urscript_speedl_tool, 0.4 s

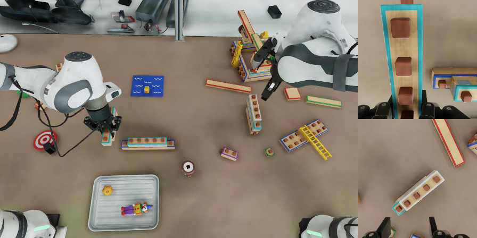R 335 681 458, 0 100 0, 61 0 79, 55. L -277 807 345, 1 97 -26, 100 0 2, 32. Camera 904, 0 89 45, 100 -1 0

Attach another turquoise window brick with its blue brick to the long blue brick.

speedl(in_tool([0.000, 0.000, 0.000, 0.00, 0.00, 0.00]), a=5) # right
rq_move(93) # right
speedl(in_tool([0.054, 0.087, 0.019, 0.00, 0.02, 0.04]), a=5) # left
rq_move(255) # left
